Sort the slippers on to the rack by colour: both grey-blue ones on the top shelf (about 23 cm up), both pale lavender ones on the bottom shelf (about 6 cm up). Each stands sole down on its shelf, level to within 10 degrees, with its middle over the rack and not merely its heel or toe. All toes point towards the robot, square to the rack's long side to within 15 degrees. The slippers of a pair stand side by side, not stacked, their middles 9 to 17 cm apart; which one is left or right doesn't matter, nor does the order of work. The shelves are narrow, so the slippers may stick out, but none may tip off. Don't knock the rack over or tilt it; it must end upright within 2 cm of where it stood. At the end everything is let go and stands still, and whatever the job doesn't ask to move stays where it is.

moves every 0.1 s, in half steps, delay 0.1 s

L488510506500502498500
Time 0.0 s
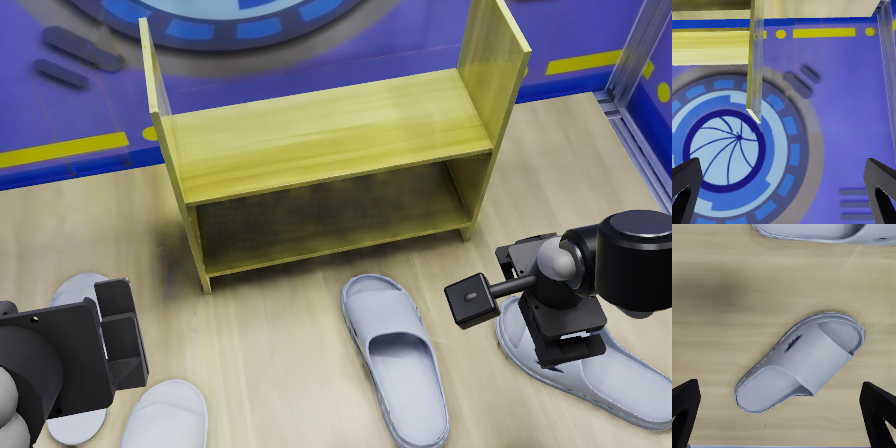C557 R554676331500600500478500598089e620589292 L451609304483565574402499479089e432622208

R505502497 L477520509499502494500
R505502497 L450546524499502487500
R503502497 L429562533500504482500e502546517
R503502497 L419574541499502477500e500550527
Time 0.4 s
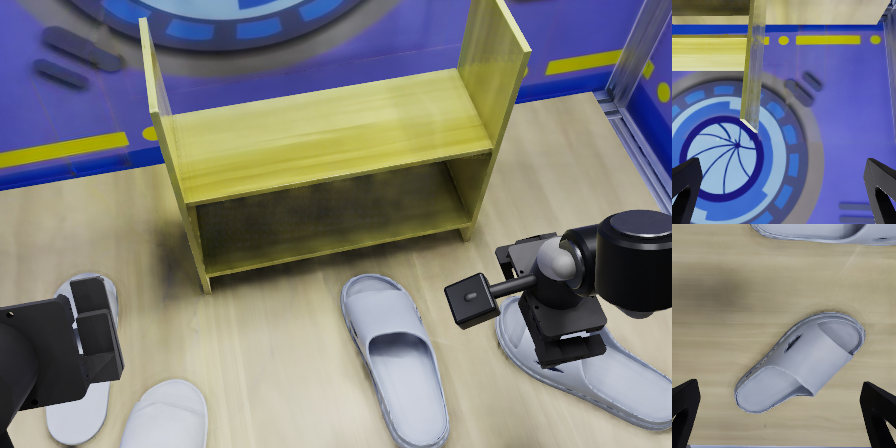C557 R554676331500600500478500598089e620589292 L446614307487567573402502481089e433624208

R503502497 L423566550501502476500
L425572559500498473500
L430576564500496471500
L441578573499494469500
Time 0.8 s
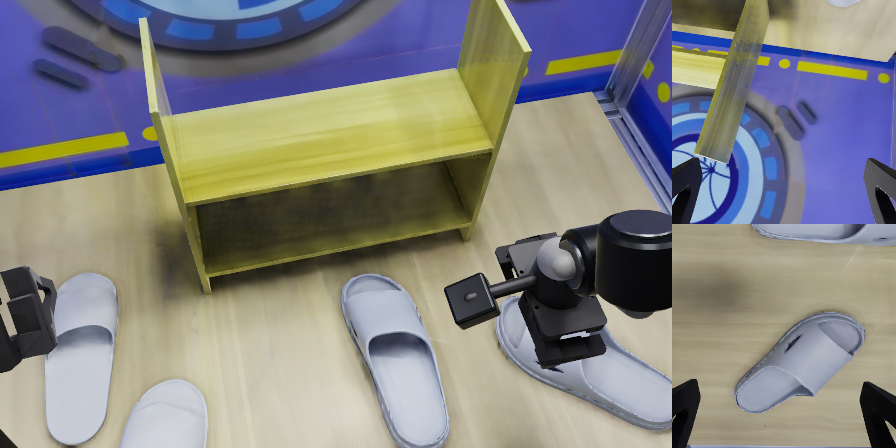C557 R554676331500600500478500598089e620589292 L428635319502571570404521481089e431633216

L444578578497490469500e472476533
L453578584495484468500e462450533
L463588584489482467500
L479590577485480468500
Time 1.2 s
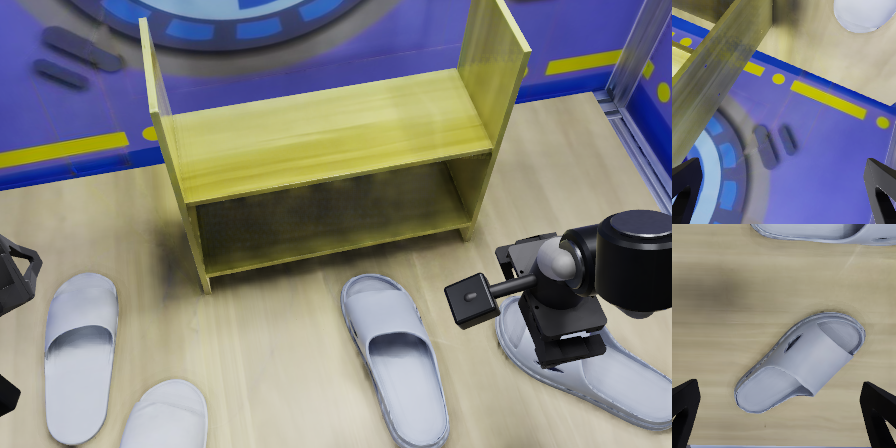C557 R554676331500600500478500598089e620589292 L418654334514573567415544471089e426629224

L481562574487480475500
L489522551495488485500
L491516547493484486500
L501540558486478479500
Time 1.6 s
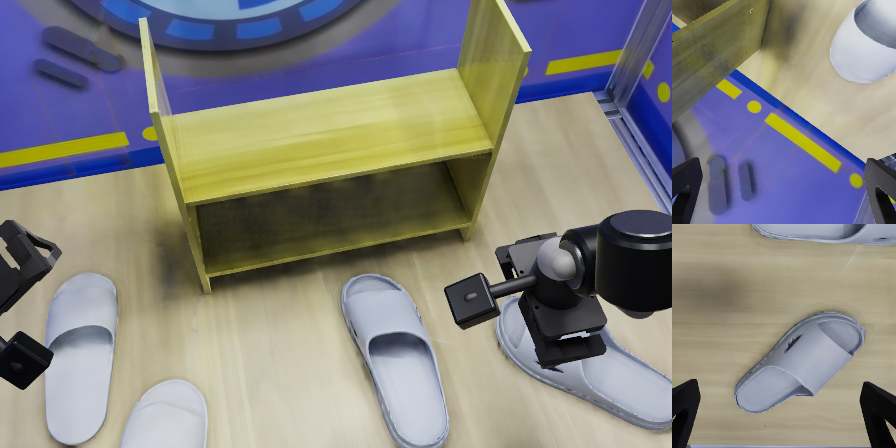C557 R554676331500600500478500598089e620589292 L415670345519577561428553455089e421619235

L524570546473468474500
L538568541469462475500
L553566502463462483500
L557574464455462490500
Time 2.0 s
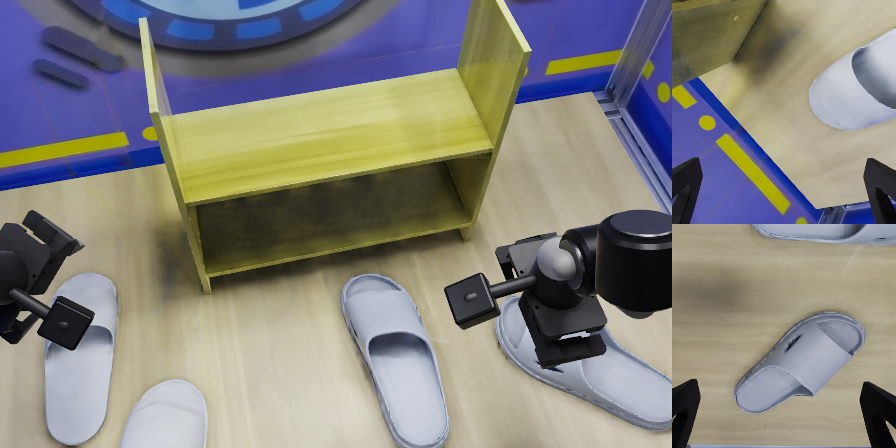C557 R554676331500600500478500598089e620589292 L419685351518586547451550428089e423622245

L569572421451468499500
L568568398452468506500
L566558386455472510500e495494456
L561556382456476513500e498504463
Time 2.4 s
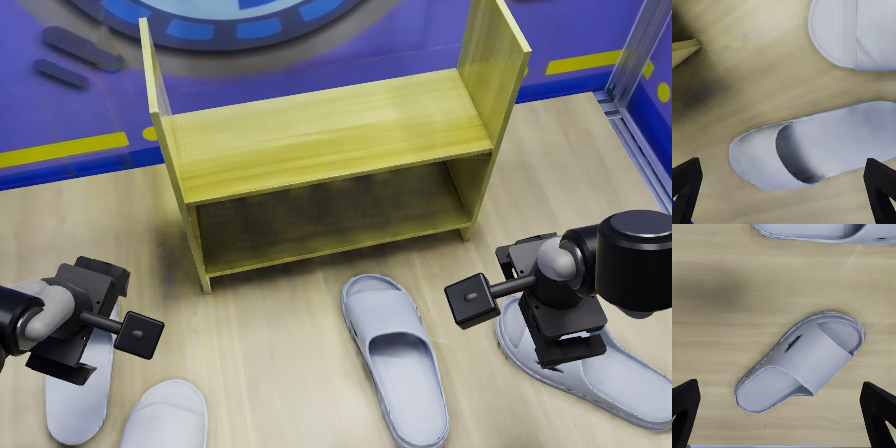C557 R554676331500600500478500598089e620589292 L432697336509598520472522406089e422622240

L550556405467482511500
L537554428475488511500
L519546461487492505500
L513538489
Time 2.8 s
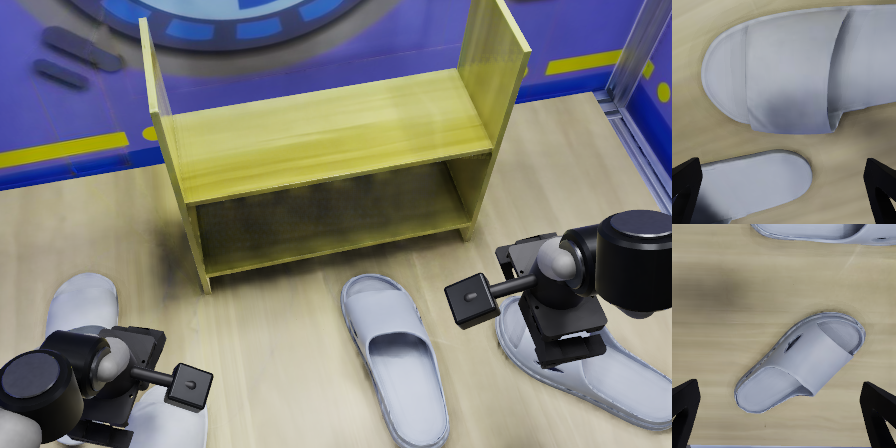C557 R554676331500600500478500598089e620589292 L439707319500600499482499402089e423624235

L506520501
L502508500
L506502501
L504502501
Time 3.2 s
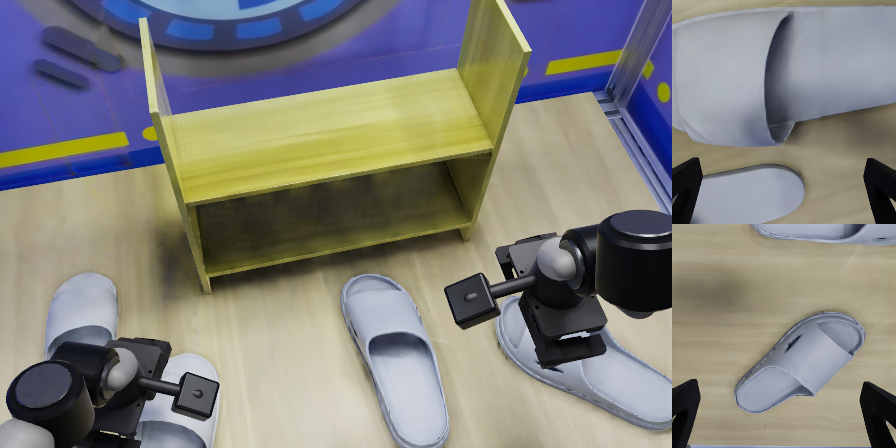C557 R554676331500600500478500598089e620589292 L440711317500600497484497401089e424627235

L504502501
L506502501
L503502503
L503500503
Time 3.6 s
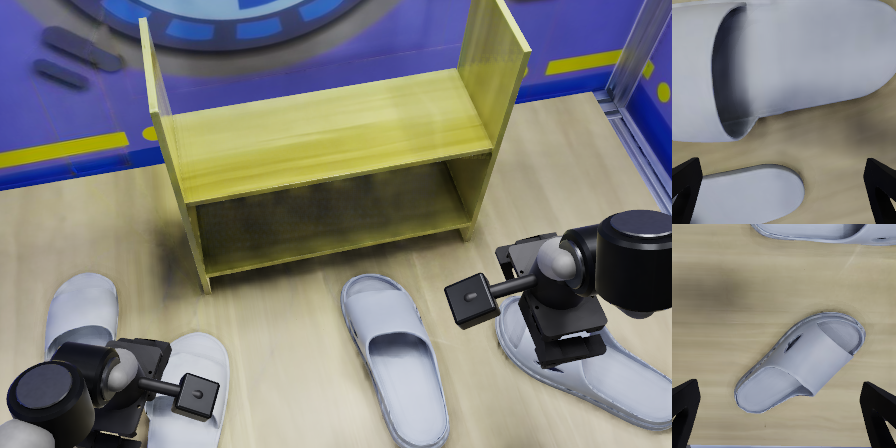C557 R554676331500600500478500598089e620589292 L440712317500600497484497401089e424628235

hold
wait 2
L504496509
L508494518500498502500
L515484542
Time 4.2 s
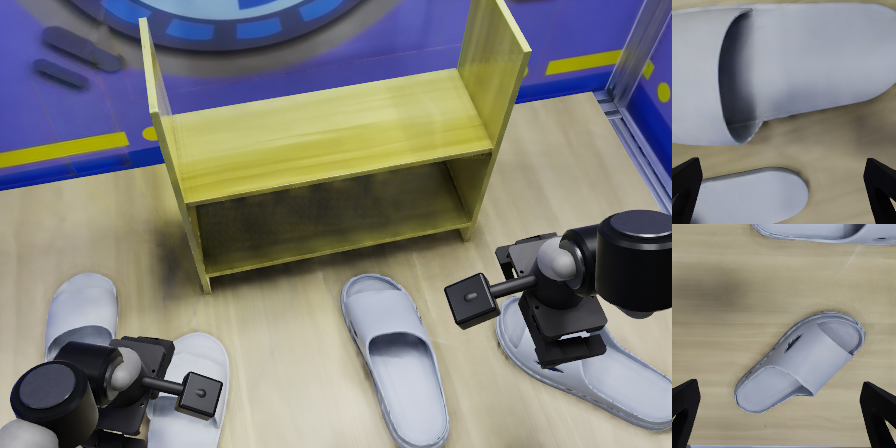C557 R554676331500600500478500598089e620589292 L442712318500600498484498401089e425629236

L517472561
L520468574
L522472575502498500500
L517496553
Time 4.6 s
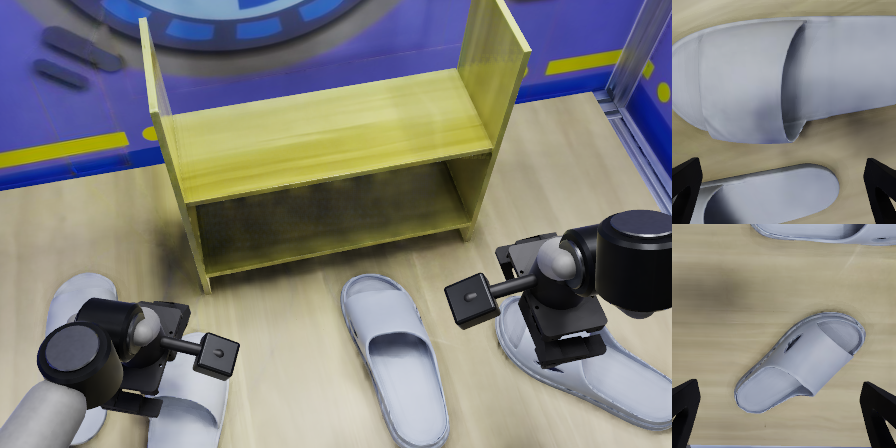C557 R554676331500600500478500598089e620589292 L445708328499600498485497401089e428635242

L513514536e510504537
L503526513e503494523
L496522507
L494504509
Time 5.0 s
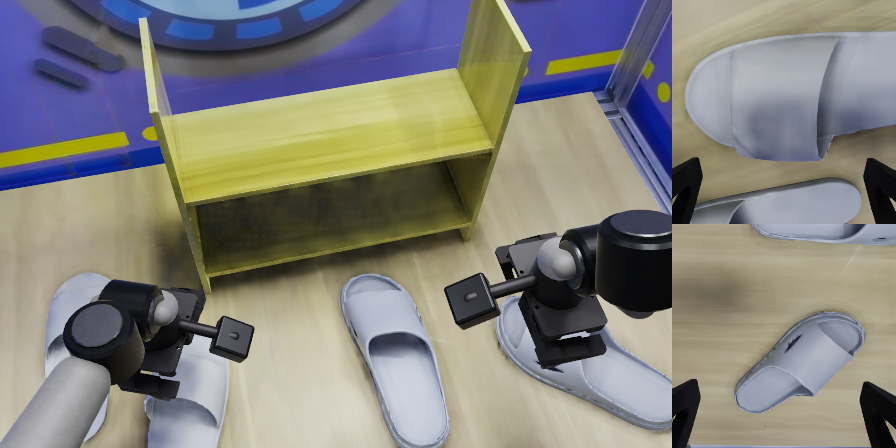C557 R554676331500600500478500598089e620589292 L448712334500600497485497401089e431637249

L497500503
L500500502
hold
L497510503
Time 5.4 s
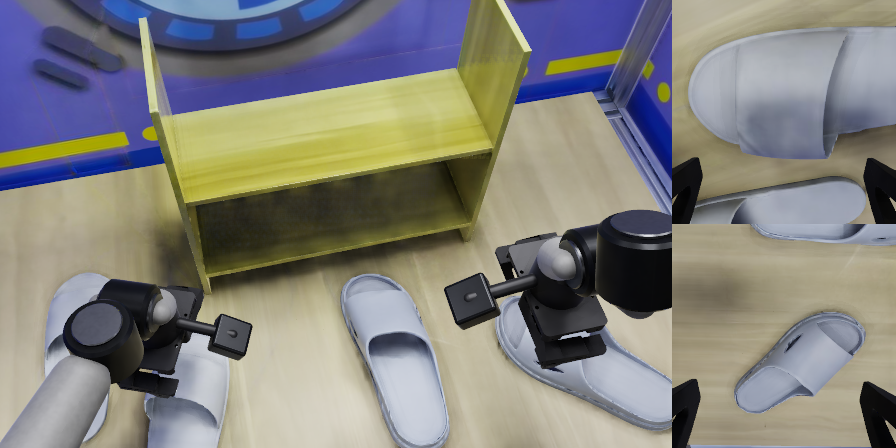C557 R554676331500600500478500598089e620589292 L448712335499600497486497401089e431638249

L495518503500498500500
L498544502
L500562500
L503568495
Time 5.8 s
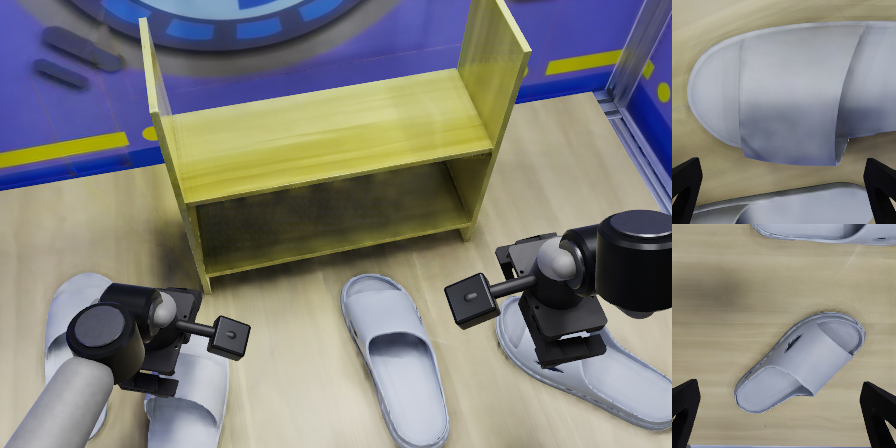C557 R554676331500600500478500598089e620589292 L447717336499600498486498401089e433640250

L505560495
L506540499
L504526499
L502512498
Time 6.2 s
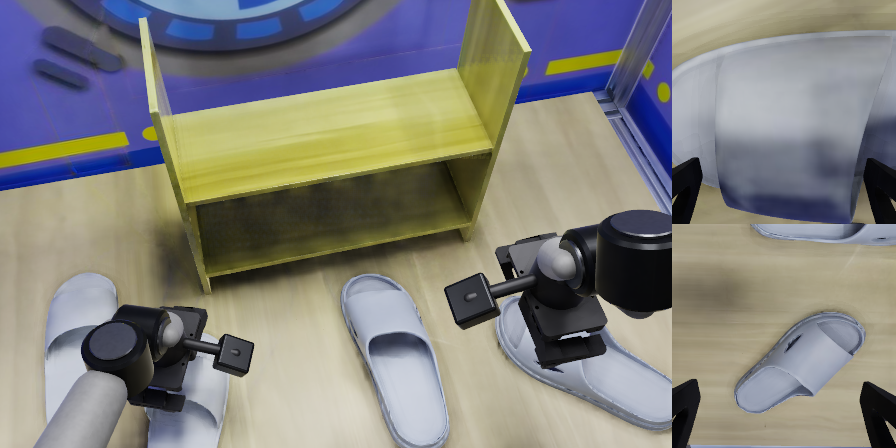C557 R554676331500600500478500598089e620589292 L447728336499600498486498401089e436644252

L500506498
hold
hold
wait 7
L500500500500498500460
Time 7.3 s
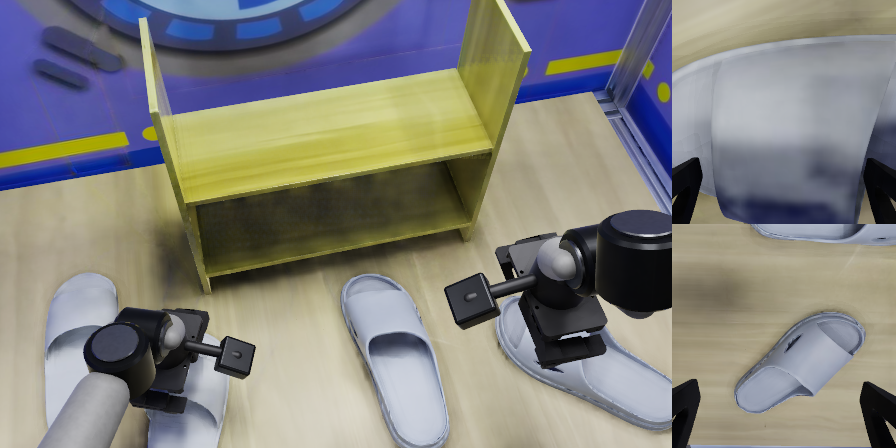C557 R554676331500600500478500598089e620589292 L447729336499600498486498401089e437645252

L500500500500498500460
L500498500500500500460
L500498500500500500460
L498498500500500500460
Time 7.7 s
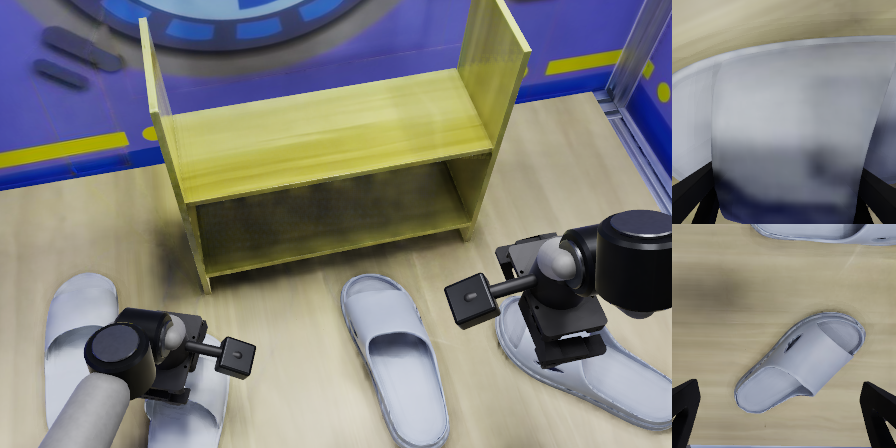C557 R554676331500600500478500598089e620589292 L447729336500600498486497401064e437645252

L498500500500500500460
L500484500
L500468498
L501438494
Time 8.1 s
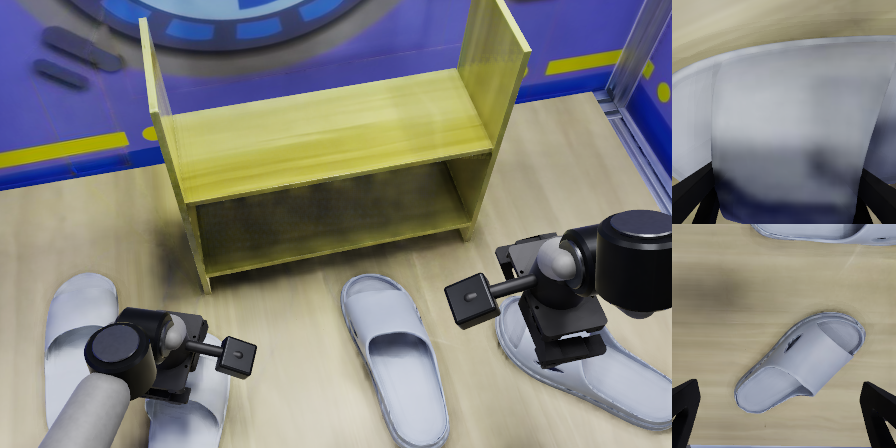C557 R554676331500600500478500598089e620589292 L448727336500600498486498401064e436644251

L497418487
L492430490
L490454490
L492480490
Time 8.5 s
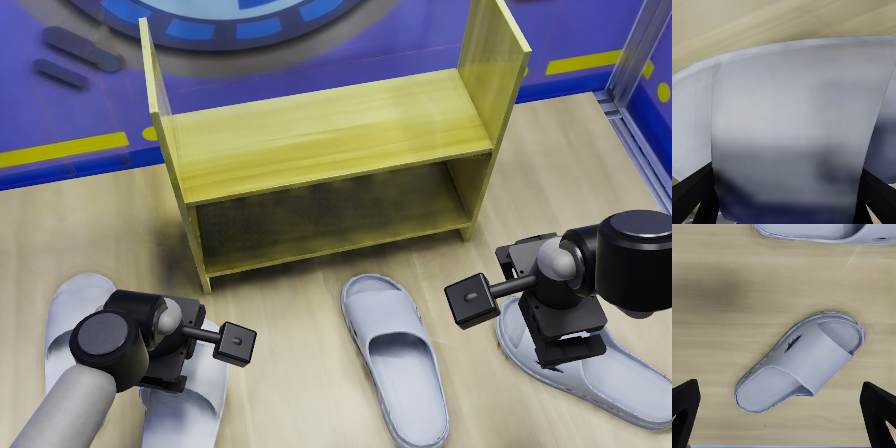C557 R554676331500600500478500598089e620589292 L449715334500600499485499401064e432639248

L495490497
L496496499
L496496499
L496496499
L496496499
hold
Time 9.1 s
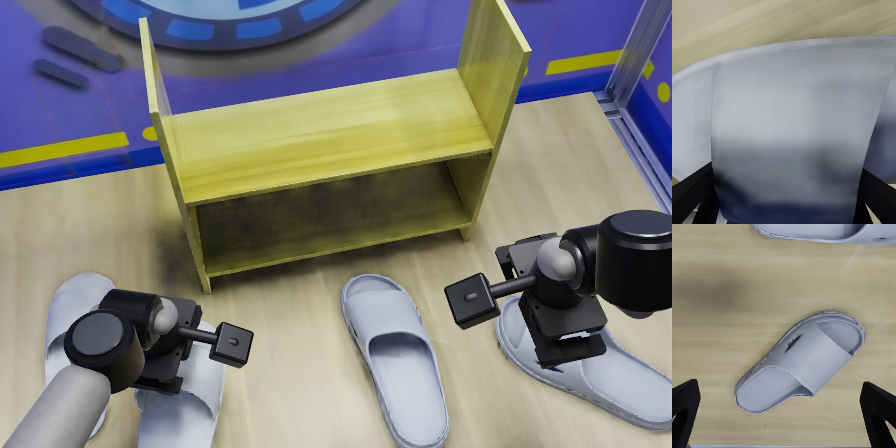C557 R554676331500600500478500598089e620589292 L448713333500600498486498401064e431637247

hold
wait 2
R489508504500492502500 L505504503500506500490
R476516505501482504500 L511508505502514500490
R451536508502462511500 L526516510502532500490
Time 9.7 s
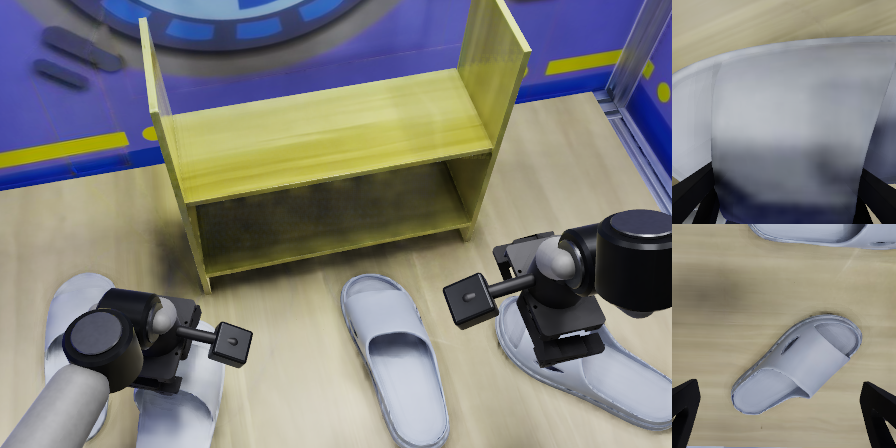C557 R552676332498600501475498597089e619590293 L448713333500600498484498401064e431637248

R429554505501448515500 L542522515502548500490
R417564504505440515500e469536538 L550524523502556498490
R411566505506436518500e462540541 L547522527504560501490
R415554512508440518500 L545524528504562501490
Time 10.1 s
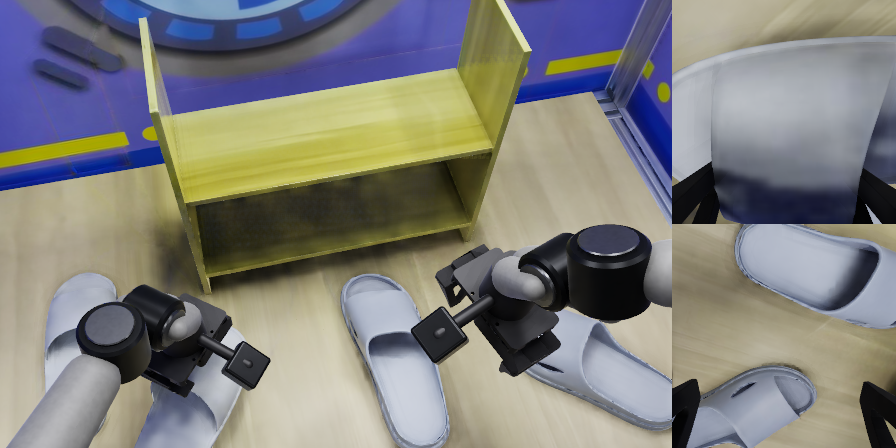C557 R539687332488599501441493581089e616596298 L455718335498600498452497412064e433639253

R422544518513446517500 L545528527502562498490
R446536504508464512500 L544524524500562498490
R463524502505478507500 L546514523500562498490
R481508504503490503500 L551502522502562498490
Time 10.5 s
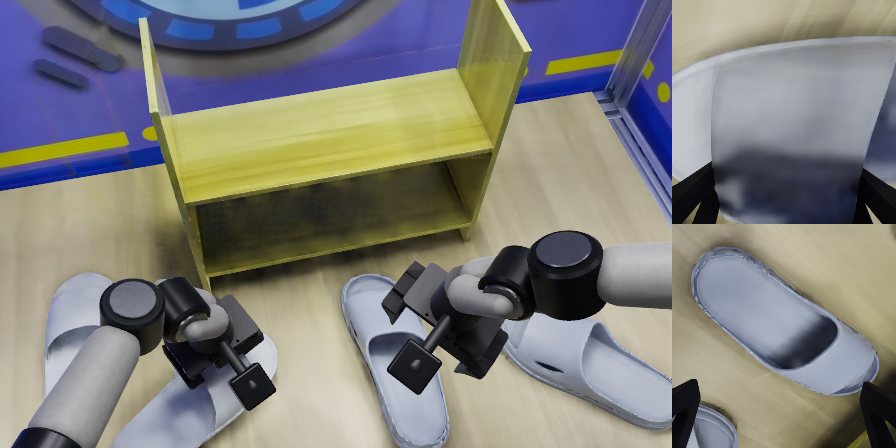C557 R526695334479598501420482557089e610603303 L462723339497600498419497441064e438640262

R493502505 L551494520502562498490
R495498503 L550494515500560498490
R497500503 L546494514498556498490e538508541
R497500503 L543502512498546498490e540514533
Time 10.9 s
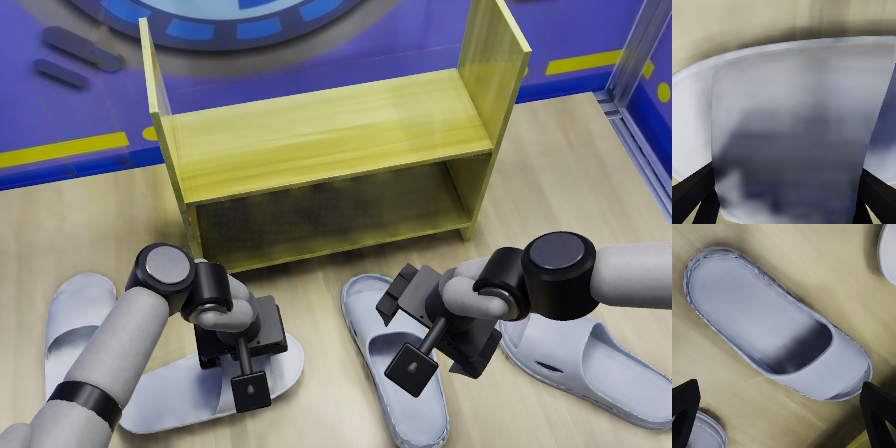C557 R525696334478598502419481555089e609604304 L470723342497600499402497480064e444639272

R495498503 L539510509500538498490
R495498503 L529520500498528498490
L518524500498518498490
L513524497498508500490
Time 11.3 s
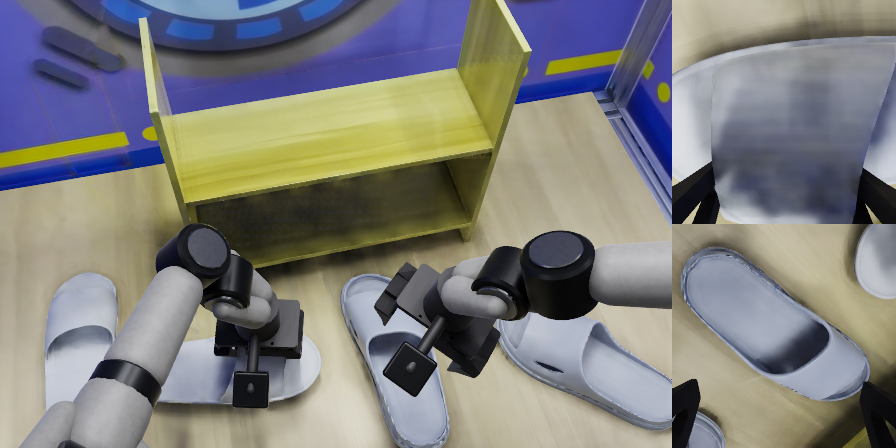C557 R525696335478598502419481555089e609604304 L475725344497600500400497503064e450641277

L512520494e508490512
L510514494e502488511
L500504500
L499498504
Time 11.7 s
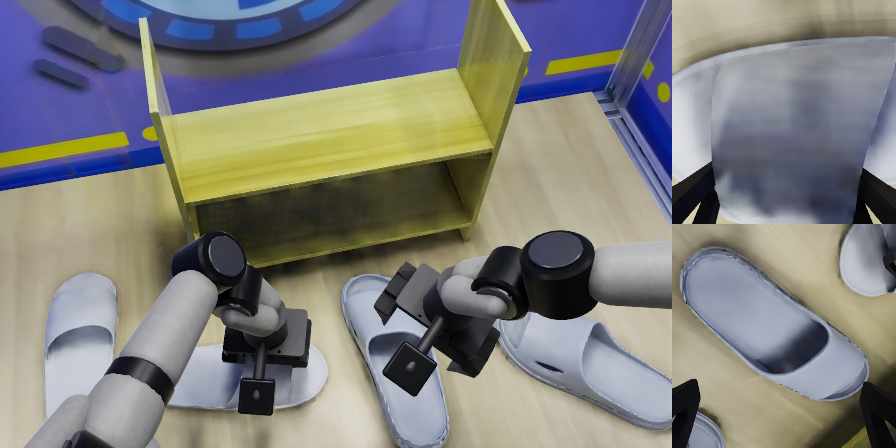C557 R525696335478598502419481555089e609604304 L477729343498600499400498506064e452641278

hold
hold
hold
L502500500500502498527
L500500500500502500527
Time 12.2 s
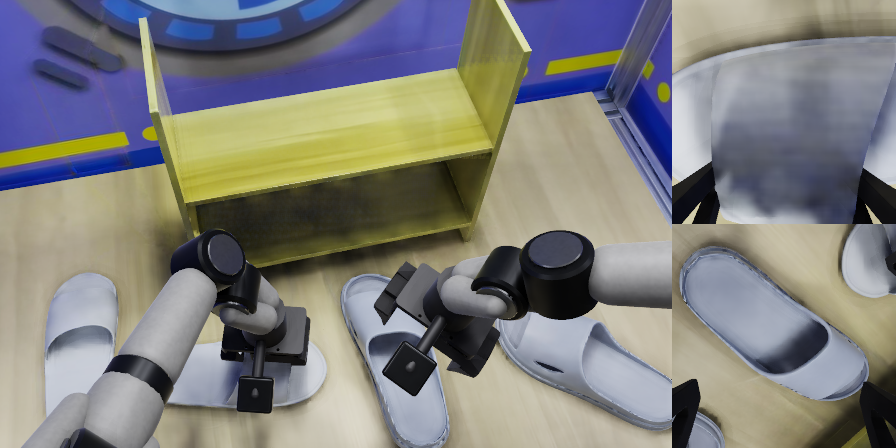C557 R525696335478598502419481555089e609604304 L477728343498600500400498506065e451641279

L500500500500502500523
L498500498500502500505
L499490496
L504480499
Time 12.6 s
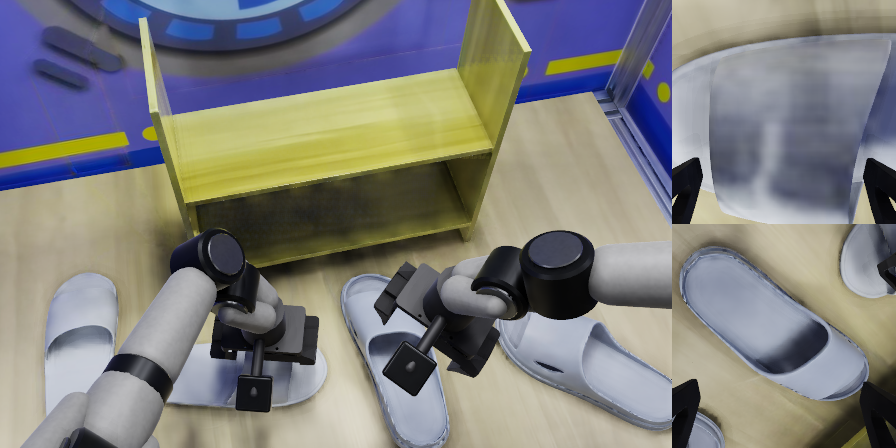C557 R525696335478598502419481555089e609604304 L477728343498600500400498506089e451640279

L500456500e477470501
L496438499500500502500e467460499
L481440504504490501500
L473454500506484499500
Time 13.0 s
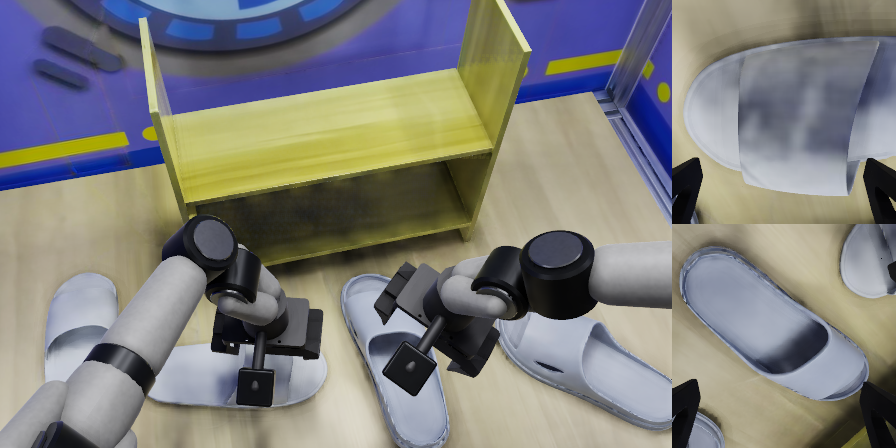C557 R525696335478598502419481555089e609604304 L478719343500600499400500505089e447636278

L456490484505470495500
L446514478506458493500
L437526470504446491500
L435524469504440491500
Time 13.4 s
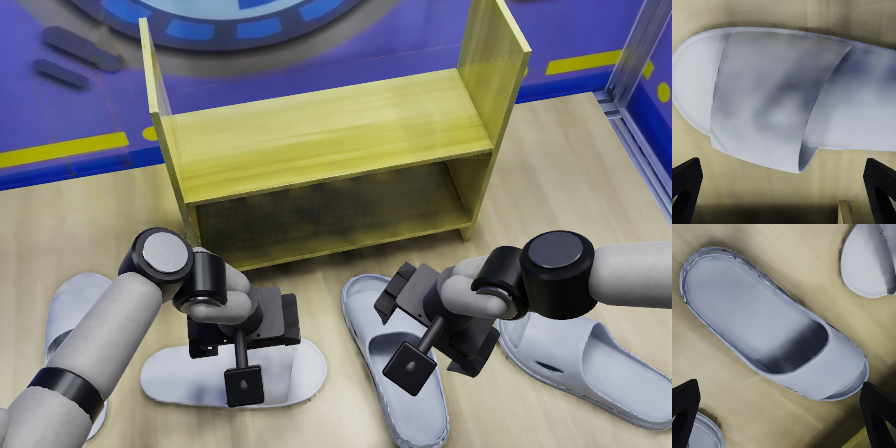C557 R525696335478598502419481555089e609604304 L472716343503600505401504486089e439633271

R487504503502494502500 L441516472502438490500
R474508506502490502500 L443512473500438490500e474512431
R438516513505478507500 L446506474498438491500e478512434
R408524516506468510500 L454504469496438491500
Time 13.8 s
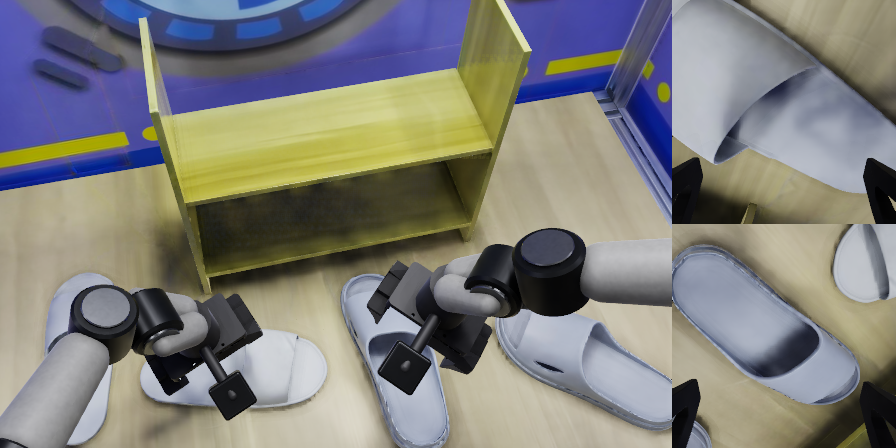C557 R523697336477597502417479552089e608605305 L460718339508599511417512445089e432634257

R386530516510462510500 L458504468496438489500
R374530513512460511500 L453500473498438491500
R374522513511462513500 L450496475498438491500
R379510512511462513500 L459496474496440491500
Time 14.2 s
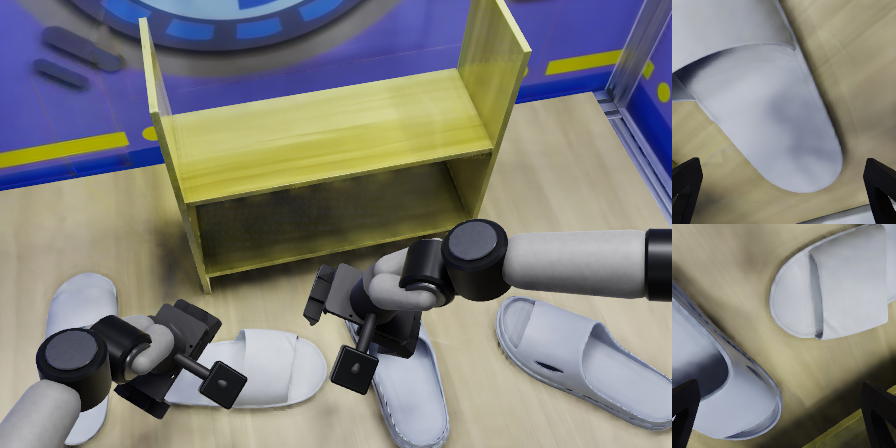C557 R500703341469595503408470524089e592617313 L450718334509599514457516411089e428633246

R408518508508474508500 L458496476498438491500e495506456
R432530503505484505500 L460494479500438492500e499510457
R460534495502492502500 L465500472498440489500
R480530498 L468502468496440489500
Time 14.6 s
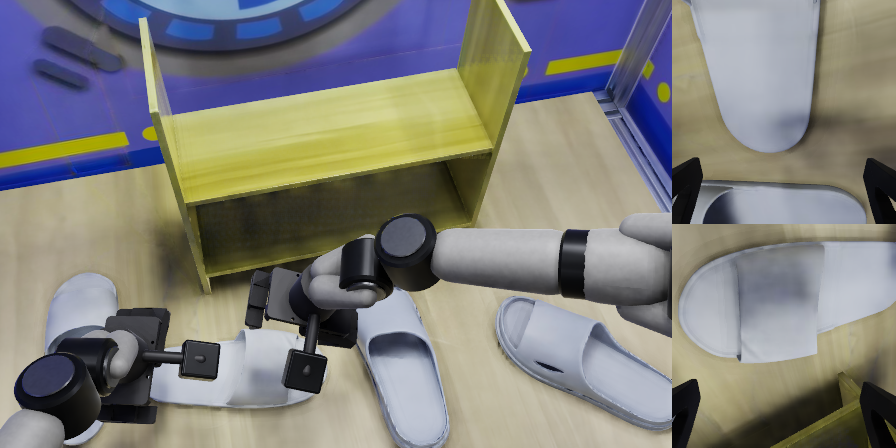C557 R483708343464593503407464506089e578623316 L441716331509598517502517401089e427633238

R490514498 L462494479500438492500
R496504499 L463492482502438492500
L466494480502440492500
L466498476500440492500e518536473
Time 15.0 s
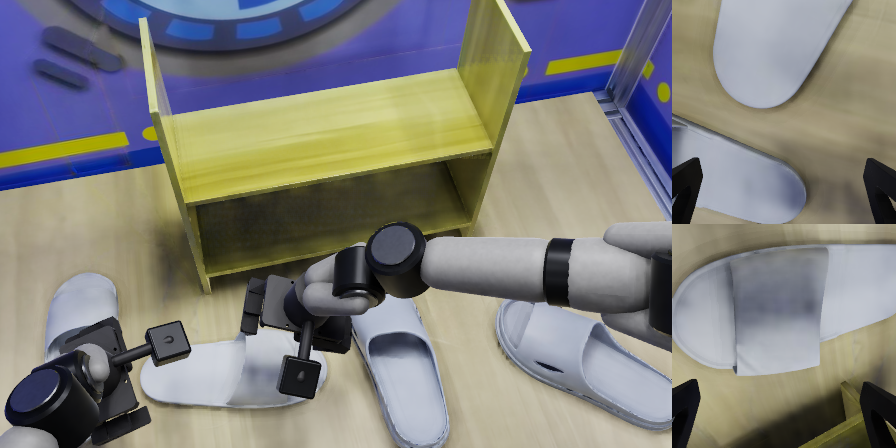C557 R482711343464593503407464506089e576626315 L434714327507598520541515410089e426633234

L468496478502438490500e526546473
L476498478503438486500
L476502478505440487500
L469496485507438489500
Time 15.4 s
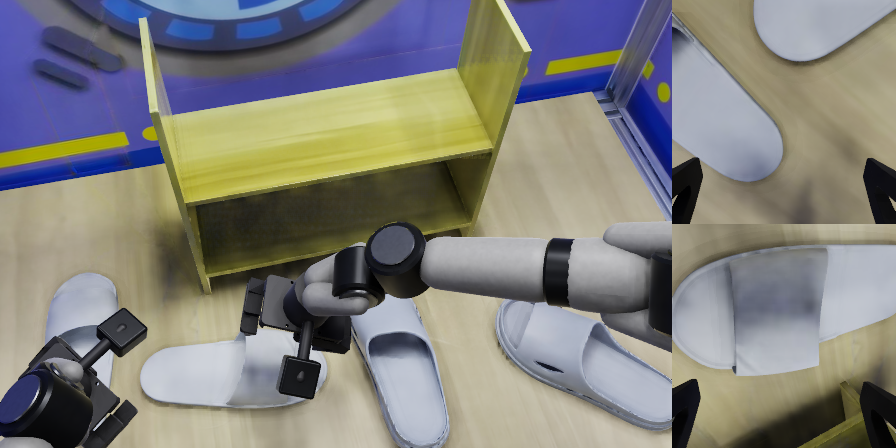C557 R482711343464593503407464506089e576626315 L425713322503597523581511442089e432642229

L471496485507438489500
L473498484507438487500
L471502485507440487500
L471508485507442487500
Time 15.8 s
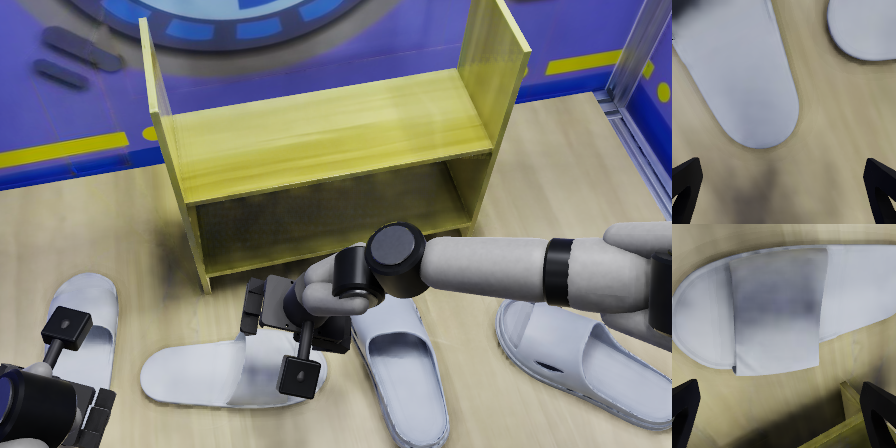C557 R482711343464593503407464506089e576626315 L418712319499596528598506483089e440652229

L477514493507454489500
L481516502506466493500
L488522508503482497500
L490526508502492500500
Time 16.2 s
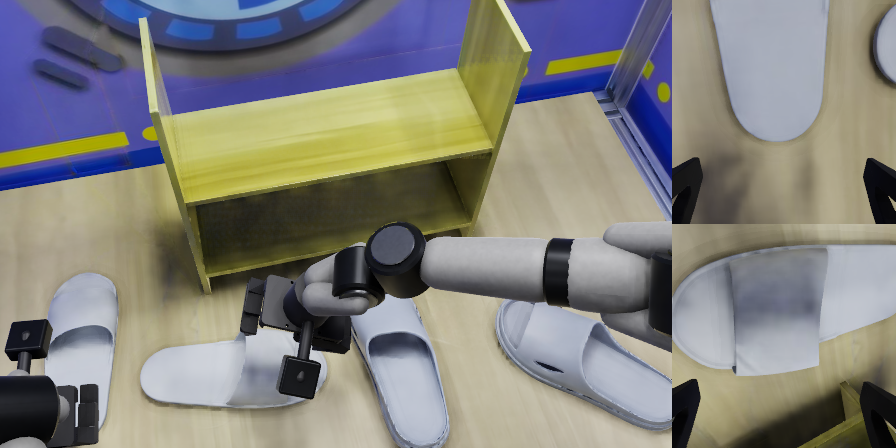C557 R482711343464593503407464506089e576626315 L414715318497595530599499512089e449660232

L492514507
L499504504
L497498503
L497498503
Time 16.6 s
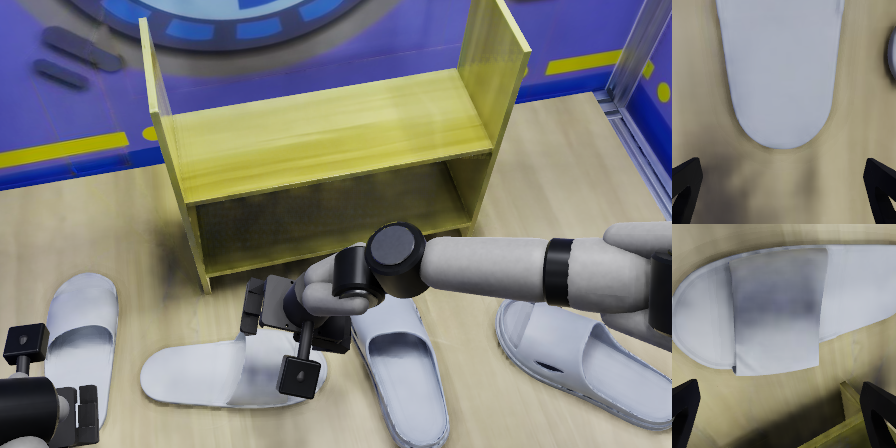C557 R482711343464593503407464506089e576626315 L413718318497595530599499514089e451661234

L497498503
L497498503
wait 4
R497510497
R493520496
R481546494
